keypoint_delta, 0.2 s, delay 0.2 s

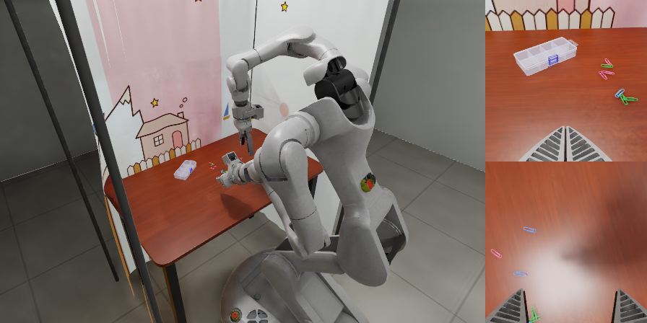R 19 747 1205, 10 99 10, 40 6 -91, 87. L -108 840 1084, -47 61 63, 80 0 60, 0. Base. Camera 923, 0 56 83, 100 0 0

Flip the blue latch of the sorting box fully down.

R500500500498500504502500496 L500500500500500500500500500 B520499506
